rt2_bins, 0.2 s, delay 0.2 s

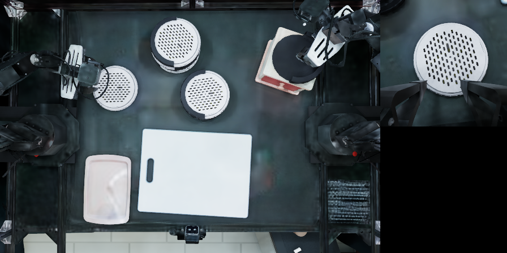R 242 -319 163, 14 17 -97, -77 64 0, 60. L 177 301 56, -4 -41 -91, -98 20 -4, 49. Camera 2 -5 867, 3 1 -100, 0 -100 -1

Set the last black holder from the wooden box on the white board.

0 133 120 128 126 130 121 3 130 137 127 128 128 127 47
